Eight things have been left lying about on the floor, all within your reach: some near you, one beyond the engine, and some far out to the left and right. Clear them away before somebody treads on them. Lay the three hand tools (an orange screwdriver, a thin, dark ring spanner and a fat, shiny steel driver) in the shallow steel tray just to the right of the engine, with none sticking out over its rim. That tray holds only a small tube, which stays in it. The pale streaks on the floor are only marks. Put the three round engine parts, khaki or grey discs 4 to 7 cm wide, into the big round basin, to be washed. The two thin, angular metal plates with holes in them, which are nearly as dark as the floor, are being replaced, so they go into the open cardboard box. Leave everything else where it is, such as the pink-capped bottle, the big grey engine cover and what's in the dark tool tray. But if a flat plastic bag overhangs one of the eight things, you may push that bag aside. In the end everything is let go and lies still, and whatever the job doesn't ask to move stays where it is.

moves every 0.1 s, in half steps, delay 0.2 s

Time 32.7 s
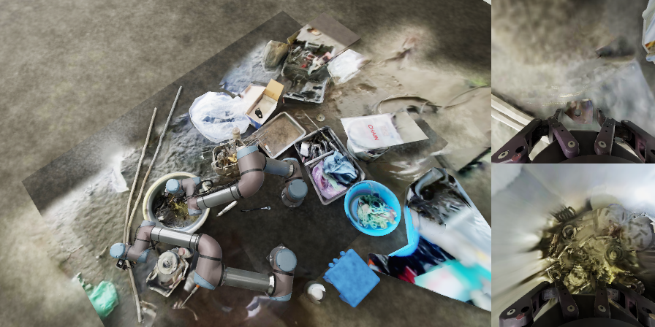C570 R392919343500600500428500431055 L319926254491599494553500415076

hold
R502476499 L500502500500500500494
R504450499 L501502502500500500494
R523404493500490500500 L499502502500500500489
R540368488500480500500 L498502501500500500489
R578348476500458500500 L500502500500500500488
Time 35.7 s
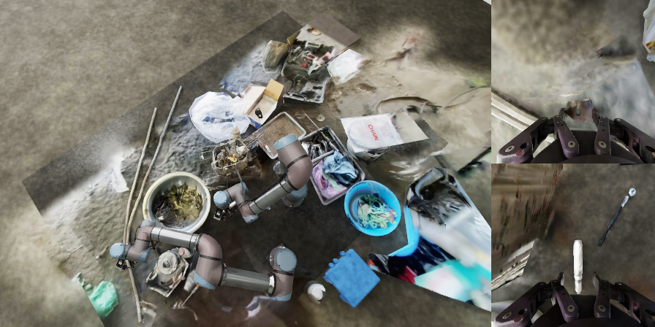C570 R461909323501600500560500420065 L318925254490599494553500415061

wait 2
R513514509501500502486 L502500499
R528530517501500502486 L502498499
R533556519501500502481 L502492501
R531574520501500502481 L504486501
R523574514500500500492 L504478501
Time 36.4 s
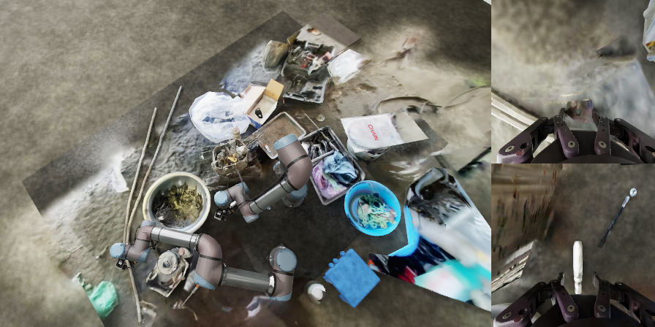C570 R462911324500600500560500420059 L318925254490599494553500415061

R516570510500500500495 L504470501
R508554506 L502464501
R505540503 L503462503
R503526503 L501468502
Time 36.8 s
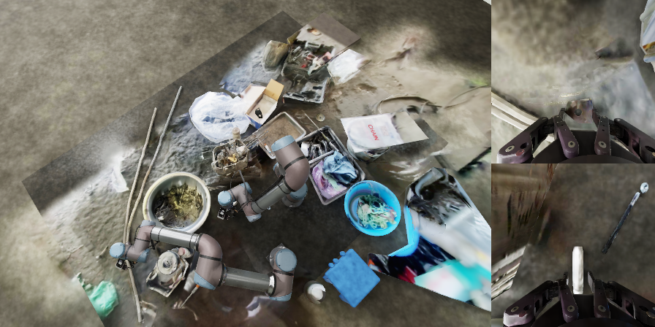C570 R465919325500600500560500420046 L319924254491599494553500415061

R501516502 L501474502
R501508502 L499480502
R501504502 L498486501
L498490501
